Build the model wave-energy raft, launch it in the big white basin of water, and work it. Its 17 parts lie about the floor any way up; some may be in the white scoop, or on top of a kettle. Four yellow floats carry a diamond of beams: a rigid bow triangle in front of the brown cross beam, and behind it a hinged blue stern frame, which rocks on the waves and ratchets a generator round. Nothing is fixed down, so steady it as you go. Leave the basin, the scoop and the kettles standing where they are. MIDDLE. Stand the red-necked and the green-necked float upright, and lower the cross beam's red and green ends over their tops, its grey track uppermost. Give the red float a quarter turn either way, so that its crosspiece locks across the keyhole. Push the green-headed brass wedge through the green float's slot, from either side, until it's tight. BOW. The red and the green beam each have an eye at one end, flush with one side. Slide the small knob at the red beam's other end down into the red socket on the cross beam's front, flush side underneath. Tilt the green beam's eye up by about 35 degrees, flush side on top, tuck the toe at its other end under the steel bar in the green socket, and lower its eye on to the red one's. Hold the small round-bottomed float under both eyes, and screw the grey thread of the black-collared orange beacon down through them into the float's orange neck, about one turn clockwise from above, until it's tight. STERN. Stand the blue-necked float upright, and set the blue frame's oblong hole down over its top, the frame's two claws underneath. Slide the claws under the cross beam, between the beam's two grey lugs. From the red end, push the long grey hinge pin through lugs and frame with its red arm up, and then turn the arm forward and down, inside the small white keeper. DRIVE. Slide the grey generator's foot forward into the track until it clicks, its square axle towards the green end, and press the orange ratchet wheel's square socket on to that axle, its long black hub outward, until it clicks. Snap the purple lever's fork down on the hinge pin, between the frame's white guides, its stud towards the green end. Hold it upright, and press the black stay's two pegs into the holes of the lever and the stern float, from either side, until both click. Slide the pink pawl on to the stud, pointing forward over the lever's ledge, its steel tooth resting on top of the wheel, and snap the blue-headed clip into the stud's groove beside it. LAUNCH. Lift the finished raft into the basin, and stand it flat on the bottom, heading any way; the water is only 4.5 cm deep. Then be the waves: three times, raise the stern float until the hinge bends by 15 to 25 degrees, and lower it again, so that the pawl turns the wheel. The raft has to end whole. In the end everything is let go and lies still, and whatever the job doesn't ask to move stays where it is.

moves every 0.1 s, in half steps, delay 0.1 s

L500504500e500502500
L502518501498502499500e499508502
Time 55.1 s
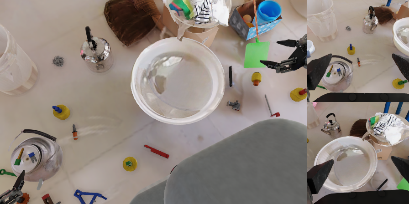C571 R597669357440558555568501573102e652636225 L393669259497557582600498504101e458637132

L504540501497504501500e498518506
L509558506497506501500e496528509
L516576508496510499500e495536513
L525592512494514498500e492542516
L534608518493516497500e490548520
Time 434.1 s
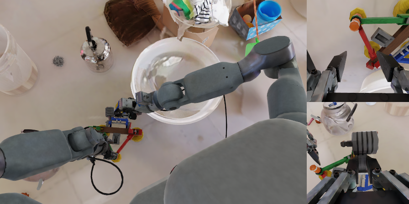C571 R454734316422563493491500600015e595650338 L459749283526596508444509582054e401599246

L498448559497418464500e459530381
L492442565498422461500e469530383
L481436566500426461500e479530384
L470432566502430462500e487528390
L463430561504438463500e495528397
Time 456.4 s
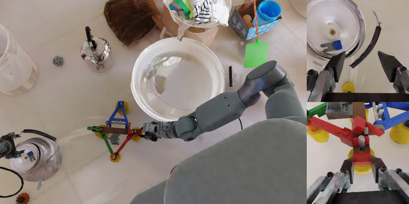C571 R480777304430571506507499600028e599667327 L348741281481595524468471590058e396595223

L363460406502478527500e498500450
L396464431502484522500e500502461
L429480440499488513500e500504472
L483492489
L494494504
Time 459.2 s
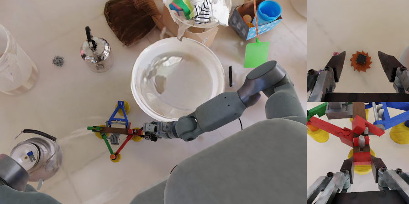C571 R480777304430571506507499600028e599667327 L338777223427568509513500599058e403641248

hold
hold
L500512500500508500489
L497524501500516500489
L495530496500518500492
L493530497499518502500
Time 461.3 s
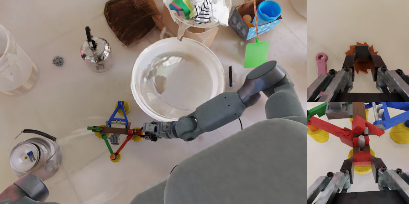C571 R480777304430571506507499600028e599667327 L335796224432568527537500593022e409662238

L498498499502500501479e495496491
L496488500500498500490
L491478505500496500490
L488472508500494500490
L488472504500494500490
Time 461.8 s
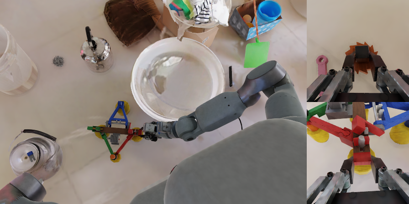C571 R480777304430571506507499600028e599667327 L334793225431568526535500594022e408659238

L490472505500494500490
L490472503500494500490
L490472505500494500490
L490472505500494500490
L490472505500494500490
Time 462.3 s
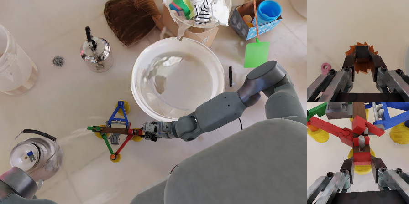C571 R480777304430571506507499600028e599667327 L330786227430568522530500595022e405651242

L491472505500494500490
L491472505500494500490
L491474505501494498490
L495484502e490476494
L498494499
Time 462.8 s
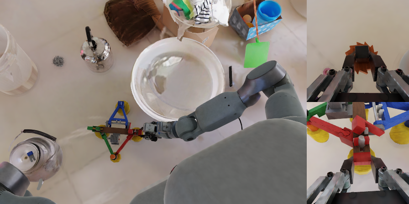C571 R480777304430571506507499600028e599667327 L328779228429568519526500597022e403645244

hold
hold
hold
hold
hold
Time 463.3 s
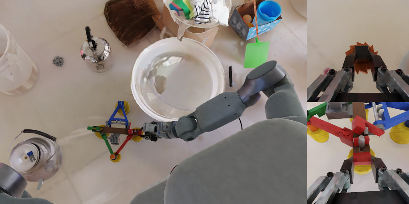C571 R480777304430571506507499600028e599667327 L328779228429568518525500597022e402643243

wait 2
L498496499e498498499
L489488500500492500490e496486500
L477476499502482501490e489468500
L471464504505476498490e486450499
L471456504507470494490e483434495
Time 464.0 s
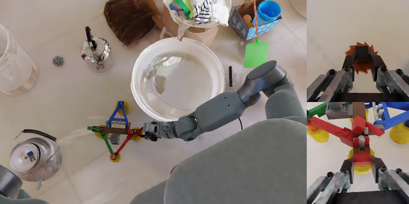C571 R480777304430571506507499600028e599667327 L325776227428568513517500599022e400638243

L475448503506464491490e480420490
L484444507507460488490e481410484
L500442515509458482490e482404476
L518442524511458478490e486400464
L538442534512460475490e490400455
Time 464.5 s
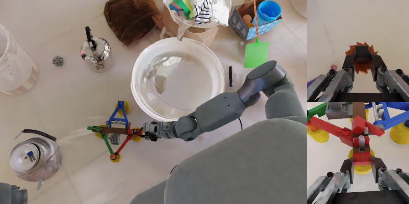C571 R480777304430571506507499600028e599667327 L324762226438577489478496597022e396616237

L562444546515464467490e494404444
L579442561515470463490e500410435
L591434570515476461490e502418428
L602428581516484459490e506428423
L606420585514492458490e511440418
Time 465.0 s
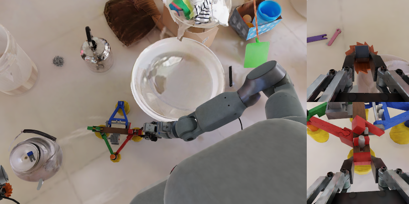C571 R480777304430571506507499600028e599667327 L343749237467593484453498588022e395596223

L610414582514498458490e512454419
L604408579515504463490e514464422
L596406572513510466490e514474426
L586410560512514470490e514484432
L574414548511516477490e513492440
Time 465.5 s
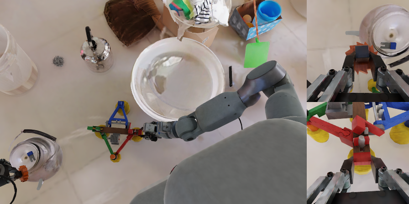C571 R480777304430571506507499600028e599667327 L372725255503600494457507590022e398587203

L560424539509516482490e511496449
L548440525508516486490e509500461
L533456519506512491490e506502472
L520474510504508495490e504502484
L509488506e500500494
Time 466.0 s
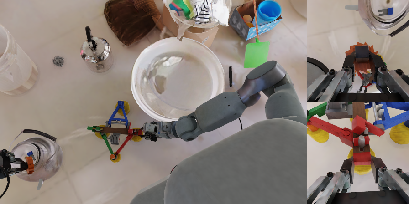C571 R480777304430571506507499600028e599667327 L383712261514599498468506595022e400586194

hold
hold
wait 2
L501502503e498500506
L507504509499502497490e496504511
L512508518500504496490e492512516
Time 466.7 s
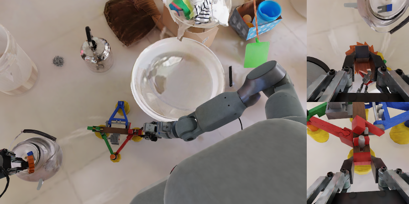C571 R480777304430571506507499600028e599667327 L384712261515599498470507595022e400587194

L518512526500506494490e489518522
L526518532501508492490e486526525
L534522535500508489490e485532528
L539526537501508486490e483540528
L543528538502508484490e483546528
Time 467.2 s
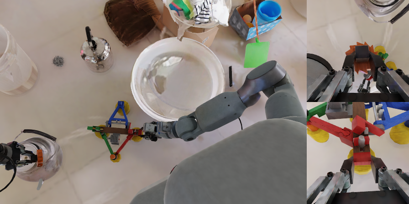C571 R480777304430571506507499600028e599667327 L392716269523597497477509597022e397593199

L544530536502508484490e484550524
L544530535503506482490e485554522
L544532530503504482490e489556517
L540532524503502482490e491558512
L538530519503502482490e493556506
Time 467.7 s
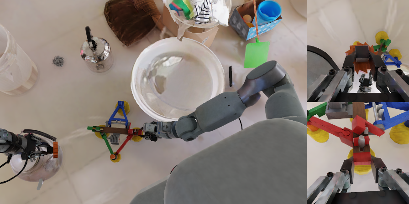C571 R480777304430571506507499600028e599667327 L402723276536593497484510598022e394604204

L532528512505500483490e496554499
L527524508504498484490e498550495
L520522504501496486490e501546492
L516518502503494486490e501540492
L511516498503494488490e503534488
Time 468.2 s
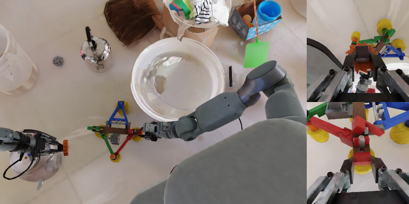C571 R480777304430571506507499600028e599667327 L410729278549587500485509598022e393617204

L506514496501496492490e502528490
L504510500502496494490e502520494
L501506498e502510494
Le501504498
hold
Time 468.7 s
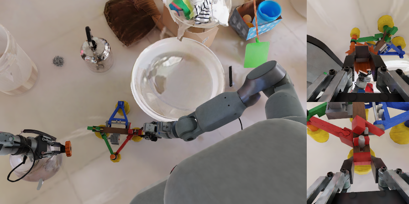C571 R480777304430571506507499600028e599667327 L411731277553585502483509598022e393623203

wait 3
L502506507501504498490e500506511
L509524525503512497490e498524533
L524550548509520495490e501548558
L547574561512524492490e506574573
L569592559512524485490e518596576
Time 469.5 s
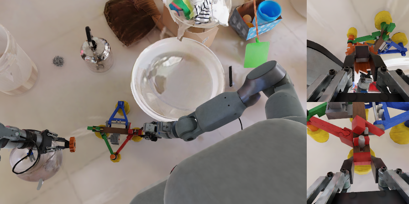C571 R480777304430571506507499600028e599667327 L415739286556583500496503600022e395631211

L590600550512522479490e529610567
L596600535511516477490e539610554
L585584518508510480490e538592534
L554554506505504487490e528560515
L521522502e511524504
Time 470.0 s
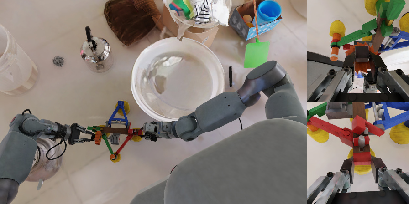C571 R480777304430571506507499600028e599667327 L435759294568573498510494599022e400651223

L502506501
L499500502
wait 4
L506500500
L513500501
L516500498
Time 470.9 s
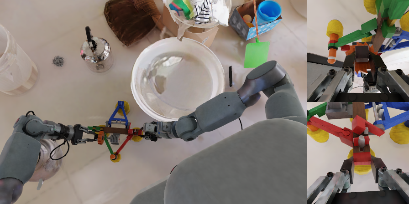C571 R480777304430571506507499600028e599667327 L437760295569572499510492599022e401653224

L513502494e493480508
L510502495e491476512
L509500495
L510500497
L511500498
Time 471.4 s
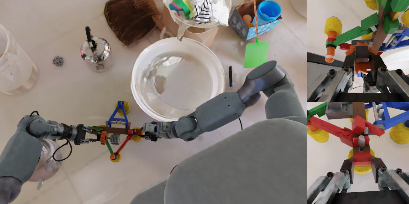C571 R480777304430571506507499600028e599667327 L440760294569572499510492599022e400651225

L510500497
L510500495e495486507
L510502495e494484509
L510500495
L511500498
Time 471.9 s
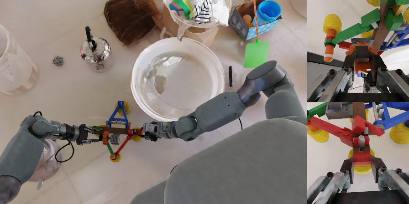C571 R480777304430571506507499600028e599667327 L443761294569572499510493599022e400649226

L511500498
L505500498
hold
Le498490506
Le498490506
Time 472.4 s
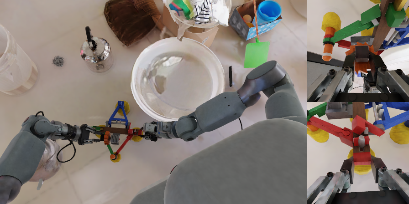C571 R480777304430571506507499600028e599667327 L444761294569572499509493599022e399649226

hold
hold
hold
hold
hold
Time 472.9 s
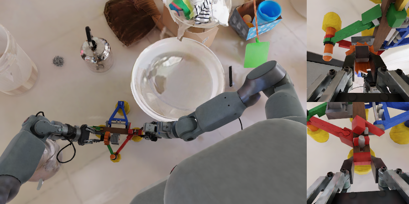C571 R480777304430571506507499600028e599667327 L444761293569572498510493599022e399648226

L504500500
L508500501
L511500500
L513500499
L511500498
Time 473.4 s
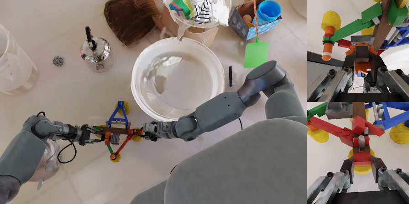C571 R480777304430571506507499600028e599667327 L445760294569572499510493599022e399647226

L509500499e497488512
L509500499e497488514
L505500498
L506500500
L504500500
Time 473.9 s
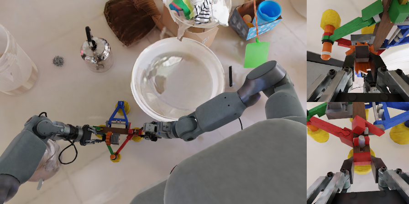C571 R480777304430571506507499600028e599667327 L446760293569572499509493599022e399646227

L504500500
L504500500
L504500500
L504500500
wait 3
L503500499498502499514
L503500499498502499511
L500500500500500500508
hold
hold
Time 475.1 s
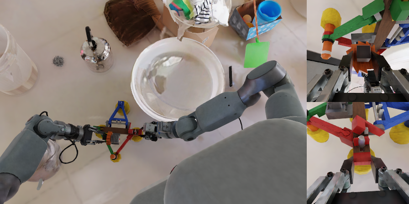C571 R480777304430571506507499600028e599667327 L447760293569572498510493599030e399646228

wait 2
L489492500500500500508
L482484502500500500508
L475478503500498500505
L470476505
L469478503
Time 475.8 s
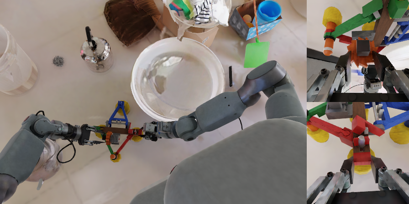C571 R480777304430571506507499600028e599667327 L444757293570571498510494599037e398644227

L476482506
L477482504501500503522
L475480503501500503522
L480486503502500501515
L490494503
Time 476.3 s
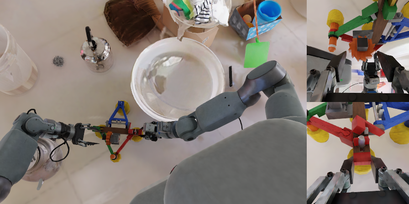C571 R480777304430571506507499600028e599667327 L440753293569572498510493599057e397642226

L493500502
L496500500
L496500500
L496500500
L496500500
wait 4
L500498504500498500500e500500500
L506492513501492496500e499500497
L509486525504484491500e500500496
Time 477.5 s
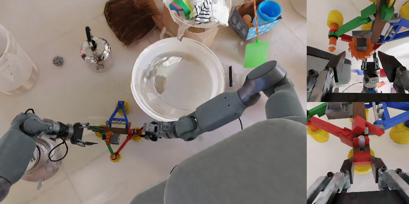C571 R480777304430571506507499600028e599667327 L439752295570571500508492599058e397642225

L511480537506476485500e499500491
L509476549507468481500e498500489
L499472558508462480500e498500484
L488466568509456478500e498500482
L472460577509450476500e497498480
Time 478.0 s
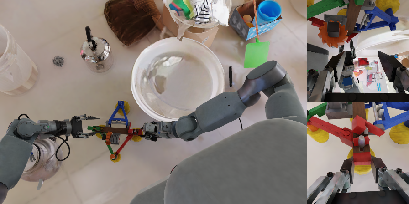C571 R480777304430571506507499600028e599667327 L441743311577557529476485596058e396641222

L451456582511444477500e498496478
L425456582511440477500e497496475
L401456577509436476500e497496475
L376460570508432475500e499496476
L351464556508430475500e498496473
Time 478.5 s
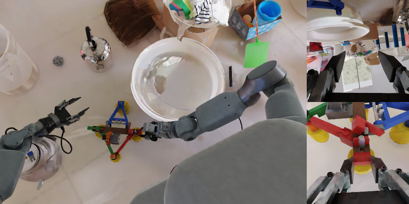C571 R480777304430571506507499600028e599667327 L419728335558534574425488565058e396640216

L331472537507428477500e499494474
L314482515505426481500e498494473
L303490492504426480500e498492473
L302496468504428480500e499494474
L306506446501430481500e499494476
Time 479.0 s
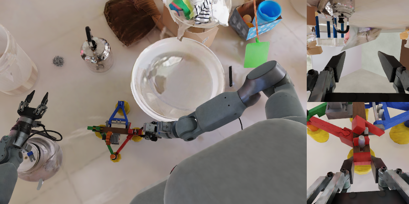C571 R480777304430571506507499600028e599667327 L374721340509521597400502509058e395639210

L316512426500434483500e501492477
L330516412500438485500e500492478
L345522401500442485500e499494480
L368524399497448486500e500494483
L390524401496454488500e500494483
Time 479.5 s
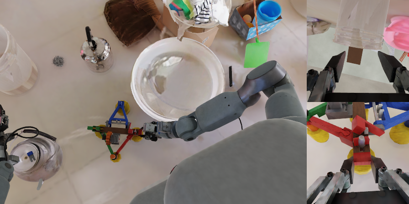C571 R480777304430571506507499600028e599667327 L328723320457522587414517453058e395637205

L411520409498460489500e501496487
L436520423499468491500e501498492
L456516442498478495500e500498494
L475512465499488497500e501500496
L491508486e501502498
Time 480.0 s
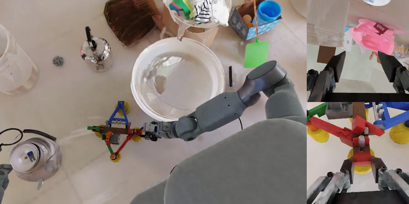C571 R480777304430571506507499600028e599667327 L309726301435527571432523430058e395636202

L500506496
L502504501
L504504501
L504504501
L504502501
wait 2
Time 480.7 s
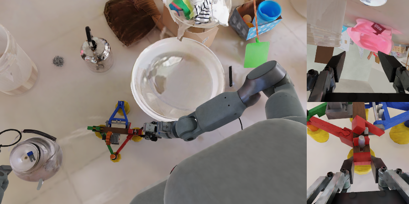C571 R480777304430571506507499600028e599667327 L308727300434527570433523429058e395636202

L497502497e500500500
L490506487499494497500e500500500
L479510472500488496500e501500498
L471514459501482492500e501500498
L460518443502476490500e501500498
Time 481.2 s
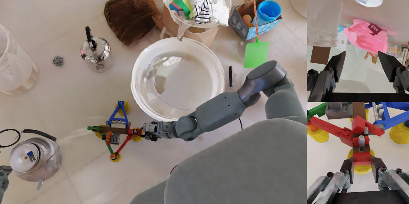C571 R480777304430571506507499600028e599667327 L305728296431529567438525425058e395636202

L453522428502472490500e501500498
L451528412500468489500e501500498
L449534399501464487500e501500498
L451536389501460486500e501500498
L456542376500456483500e501500498
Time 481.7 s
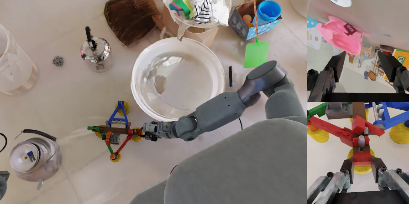C571 R480777304430571506507499600028e599667327 L293735275418536545465532412058e396636201

L466544368503454482500e501500498
L473546356503450482500e501502496
L482550349501448481500e501502496
L497552348504446480500e501502498
L510552347504446480500e501500498
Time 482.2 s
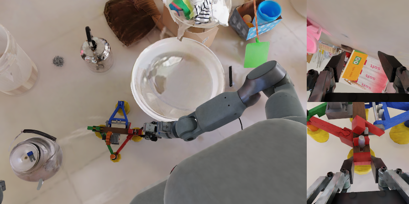C571 R480777304430571506507499600028e599667327 L287750235415552503519537409058e396637201

L525552353504446478500e501502496
L539552356507444477500e501502496
L552550366509444478500e501500496
L562548374508444480500e501502498
L571546390510446480500e501502498
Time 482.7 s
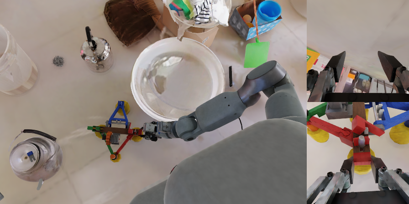C571 R480777304430571506507499600028e599667327 L299764199436569468568534435058e396637200

L578544406512446479500e501502498
L583542421512448479500e501502498
L581538435514450482500e501502498
L584534451515452482500e501502496
L581530469515454482500e501502496
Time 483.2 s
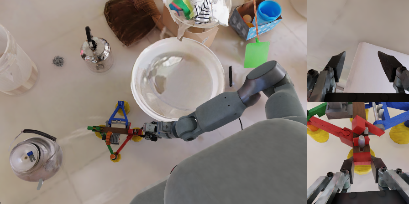C571 R480777304430571506507499600028e599667327 L323776181469584455595523479058e396637200

L574526480515458482500e501502498
L566522491517460485500e501500498
L559518502518464488500e501500498
L552516510517466489500e501500498
L544510513514470491500e501502498
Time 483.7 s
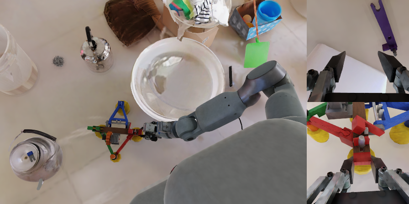C571 R480777304430571506507499600028e599667327 L342783180497593463598510518058e396638199

L535508516514474492500e501502498
L529506518514476492500e501502498
L520502514511480494500e501502498
L512502513508484497500e500500500
L507502509507490498500e500500500
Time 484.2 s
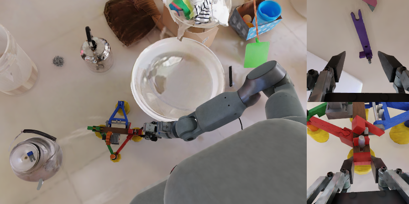C571 R480777304430571506507499600028e599667327 L350785185510596475593500538058e396638199

L504500506504494500500e500500500
Le501500498
hold
hold
hold
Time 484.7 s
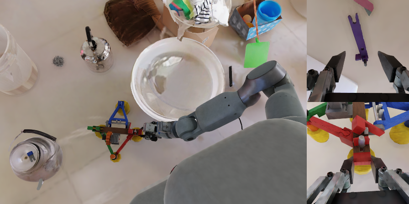C571 R480777304430571506507499600028e599667327 L350785186511597477592499540058e396638199

hold
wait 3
L501512498500496500486
L499524497500494500486
L498532499500492500490
L496528500499492502500
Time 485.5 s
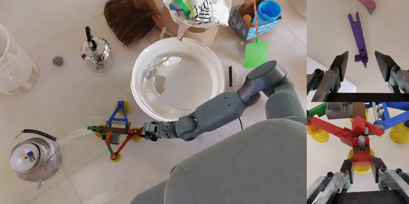C571 R480777304430571506507499600028e599667327 L351788186512597477590499543047e397642201

L495526496499494502491
L498528495500496500491
L498530495502496501494
L495524496
L494522493
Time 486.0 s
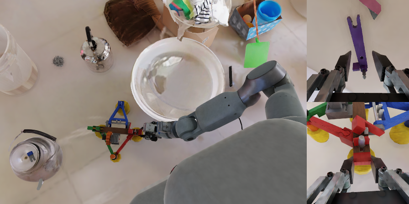C571 R480777304430571506507499600028e599667327 L351795185513597478588499547038e401653204

L498526495
L500530494
L498520495
L493506497499500502462
L494500500499500502462
